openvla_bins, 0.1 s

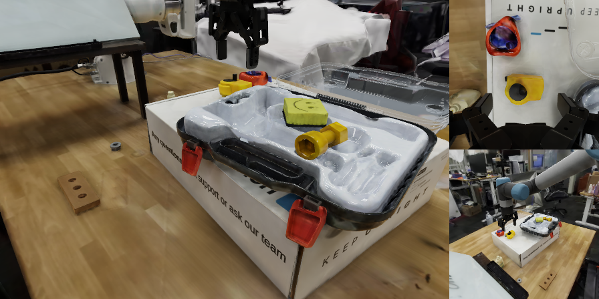R 22 -175 580, 1 86 51, 61 39 -69, 85. Camera 331, -1 -86 -51

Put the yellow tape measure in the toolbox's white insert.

128 132 130 128 128 129 254
